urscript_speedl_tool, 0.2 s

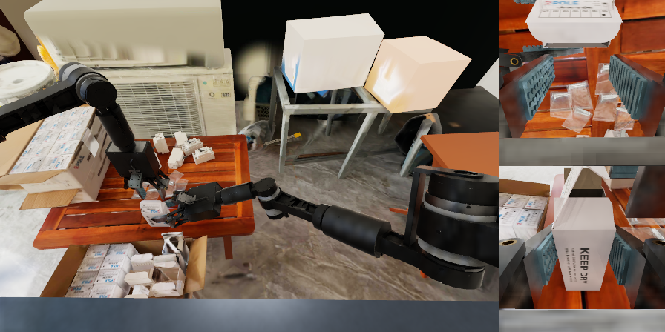R -272 646 361, -91 40 1, 1 0 100, 38. L -287 601 396, -1 100 0, -100 -1 1, 50. Base. Camera 704, 0 76 65, 100 0 0

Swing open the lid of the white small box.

speedl(in_tool([0.000, 0.000, 0.000, 0.00, 0.00, 0.00]), a=5) # right
rq_move(152) # right
speedl(in_tool([0.000, 0.000, 0.000, 0.00, 0.00, 0.00]), a=5) # left
rq_move(138) # left
set_base([0.000, 0.000, 0.00])
